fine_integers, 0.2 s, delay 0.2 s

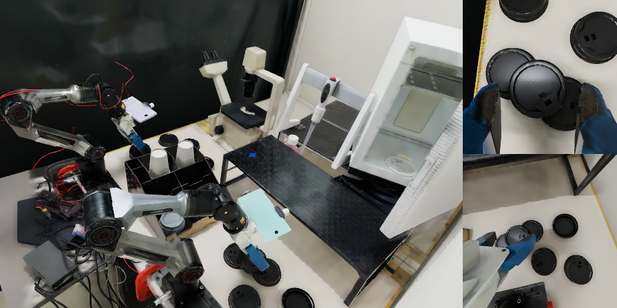R 206 -343 72, 54 -16 -83, -28 -96 0, 96. L 188 297 57, 45 4 -89, 9 -100 0, 97. Camera -299 -654 847, 59 54 -60, 74 -67 12
20620,-34294,7227,28920,-4115,8902,9645,18790,29740,5701,-30377,-1379,-7166,9708

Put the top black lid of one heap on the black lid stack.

20642,-34284,7242,28921,-4124,8902,9572,19280,29928,3786,-30468,-1236,-6671,9140
